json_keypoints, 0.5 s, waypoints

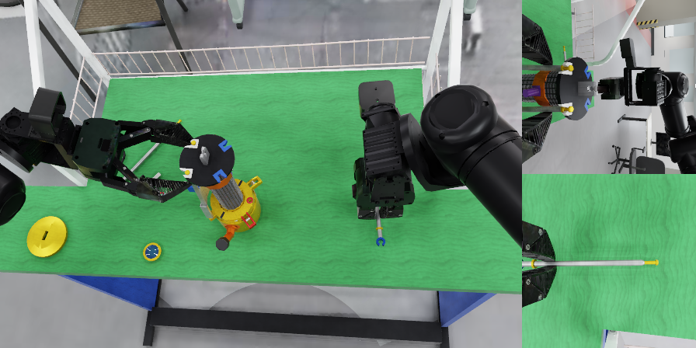R 430 -234 63, -1 0 -100, 10 -99 0, 6. L 442 36 217, -4 -96 -26, -100 5 0, 57. Camera 160 -200 874, 38 19 -91, 10 -98 -16
{"right": {"points": [431.5, -233.3, 182.7, 428.7, -220.9, 62.7, 431.4, -246.9, 62.8]}, "left": {"points": [447.4, 151.9, 248.4, 403.7, 38.0, 216.9, 480.5, 34.4, 217.0]}}

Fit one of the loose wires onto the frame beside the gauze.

{"right": {"points": [426.8, -232.3, 187.6, 432.8, -216.7, 68.3, 434.9, -236.6, 67.5]}, "left": {"points": [447.5, 152.0, 248.3, 424.0, 37.2, 216.9, 460.3, 35.5, 216.9]}}
